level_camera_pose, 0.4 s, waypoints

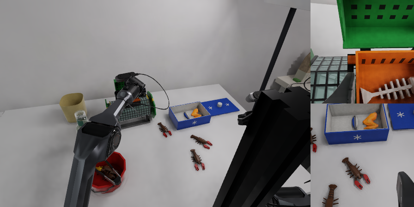R 315 408 461, -19 61 77, 97 0 24, 17. L -128 487 708, -23 68 69, 95 0 32, 90. Camera 650, 0 60 80, 100 0 0
R579602365481561577597500524017 L468622427477568569595500532090

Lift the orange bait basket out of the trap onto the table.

R579602365481561577597501524017 L467622427476568569595500533072
